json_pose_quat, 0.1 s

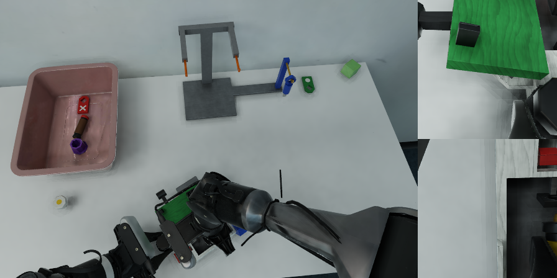R 212 -12 39, -3 3 -100, 88 47 -1, 20. L 191 91 27, 34 -68 -65, -90 -44 0, 35. Camera 95 1 703, 45 -5 -89, -12 -99 0
{"right": {"position": [0.212, -0.012, 0.039], "rotation": [0.020, -0.514, -0.858, -0.007], "gripper": 0.020}, "left": {"position": [0.191, 0.091, 0.027], "rotation": [0.222, 0.771, -0.478, 0.357], "gripper": 0.035}}

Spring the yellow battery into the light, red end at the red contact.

{"right": {"position": [0.212, -0.013, 0.031], "rotation": [0.018, -0.515, -0.857, -0.009], "gripper": 0.005}, "left": {"gripper": 0.022}}
